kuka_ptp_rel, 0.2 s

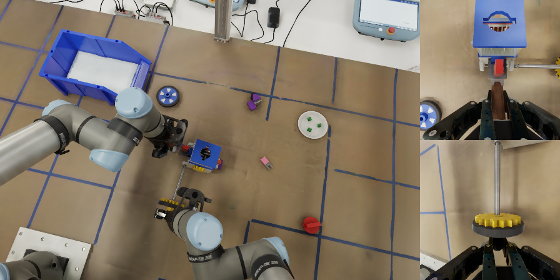R joints 116 -83 143 -167 -69 34, 264 15 59, 6 43 -90, -7 -90 -44, 19. L joints -105 -107 -110 -51 82 77, 481 62 105, -1 -15 -99, -100 4 0, 23. Camera 256 -122 972, 30 7 -95, 22 -98 0

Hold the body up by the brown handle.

R: PTP_REL {A1 -0.14, A2 0.06, A3 -0.14, A4 0.13, A5 0.04, A6 -0.14}
R: GRIP(0.3)
L: GRIP(0.3)
